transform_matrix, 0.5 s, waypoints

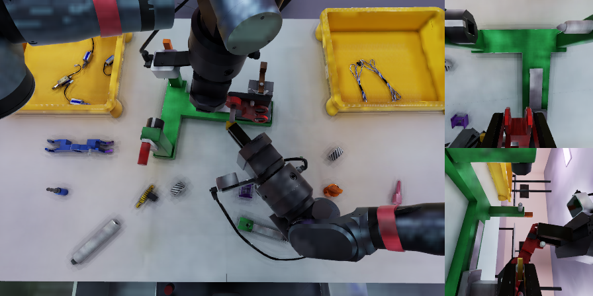R 330 -18 119, 79 62 0, -1 1 100, 6. L 392 38 154, 1 19 -98, 99 -12 -1, 28. Camera 143 3 602, 29 0 -96, 1 -100 0
right matrix: -0.618 -0.010 0.786 0.330 0.786 0.011 0.618 -0.018 -0.015 1.000 0.001 0.119; gripper: 0.006
left matrix: 0.117 0.993 0.012 0.392 0.976 -0.117 0.186 0.038 0.186 -0.010 -0.982 0.154; gripper: 0.028

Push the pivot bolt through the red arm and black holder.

right matrix: -0.614 -0.009 0.789 0.336 0.789 0.012 0.615 -0.019 -0.015 1.000 0.000 0.120; gripper: 0.000
left gripper: 0.000
